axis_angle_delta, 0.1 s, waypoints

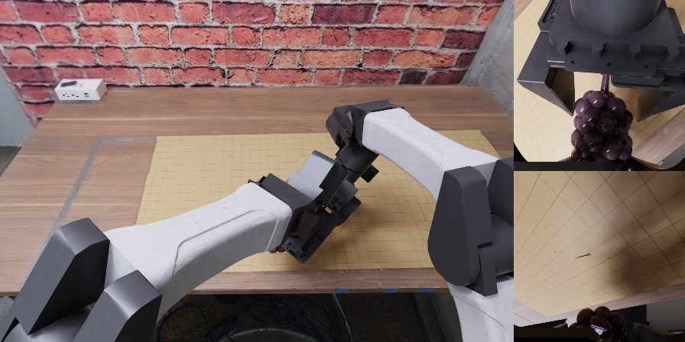R 395 -48 95, -8 42 -90, -69 -68 -26, 74. L 353 -5 95, 55 -13 -82, -62 -73 -30, 61. Camera 7 45 641, 69 -1 -72, -2 -100 -1

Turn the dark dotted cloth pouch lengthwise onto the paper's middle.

right position: 0.4 0.2 0.2; rotation: 0.25 -0.92 -0.32 2.5
left rotation: -0.54 -0.83 0.15 0.7; gripper: 2.0
